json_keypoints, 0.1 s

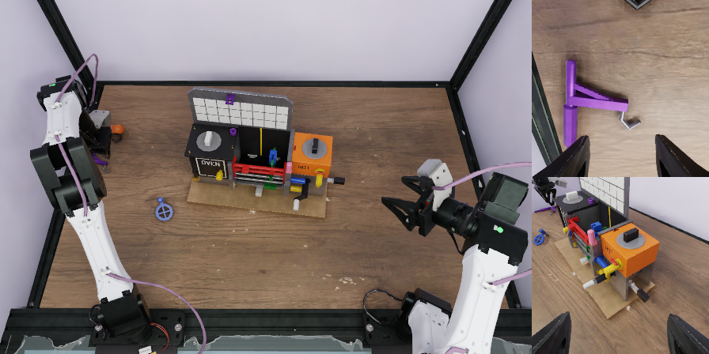R 215 -245 267, 66 65 -38, 71 -71 1, 61. L 442 473 56, 1 0 -100, -4 -100 0, 42. Camera -178 25 979, 51 -1 -86, 0 -100 1
{"right": {"points": [135.5, -322.6, 312.5, 186.2, -215.9, 266.9, 243.2, -273.2, 267.7]}, "left": {"points": [440.7, 472.8, 175.6, 440.6, 441.8, 55.5, 443.3, 504.3, 55.7]}}

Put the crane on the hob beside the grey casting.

{"right": {"points": [135.6, -322.6, 312.3, 185.7, -215.4, 266.7, 243.6, -273.7, 267.5]}, "left": {"points": [437.2, 473.4, 173.9, 437.4, 442.7, 53.8, 441.8, 504.3, 54.0]}}
